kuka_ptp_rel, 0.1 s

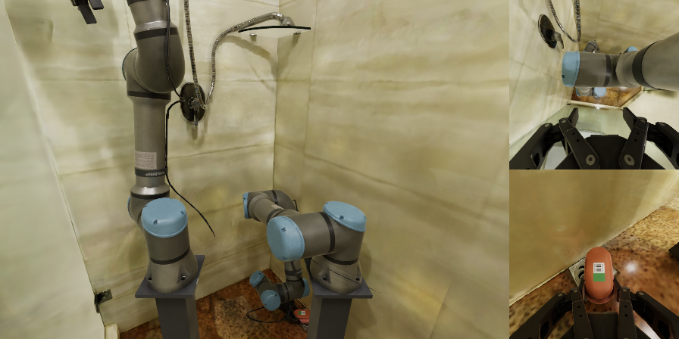R joints 104 17 101 -190 -130 117, 261 -221 27, -8 -69 -72, -99 11 0, 53. L joints 40 -83 -19 -182 97 176, 41 357 1245, 6 -28 -96, -74 -66 15, 87. Camera -564 5 1112, 94 -1 -35, 0 -100 1

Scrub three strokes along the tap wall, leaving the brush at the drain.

R: GRIP(19.9)
